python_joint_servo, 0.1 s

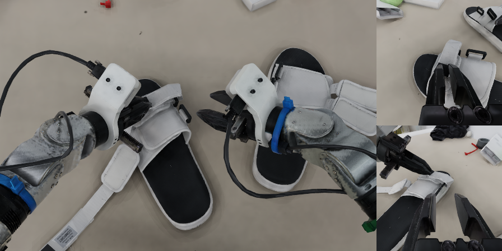R joints -57 -45 37 8 54 33 22, 390 -30 101, 54 73 -41, 80 -60 -1, 29. L joints -77 54 -76 20 -80 18 -13, 417 69 78, 60 -58 -55, -70 -72 -1, 7. Camera 83 28 661, 45 -4 -89, -8 -100 0
right.servo_j([-0.993, -0.784, 0.642, 0.138, 0.948, 0.572, 0.381])
right.gripper.move(0.029)
left.servo_j([-1.344, 0.942, -1.323, 0.340, -1.388, 0.319, -0.225])
left.gripper.move(0.007)

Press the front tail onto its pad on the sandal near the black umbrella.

right.gripper.move(0.030)
left.servo_j([-1.302, 0.934, -1.354, 0.343, -1.379, 0.321, -0.221])
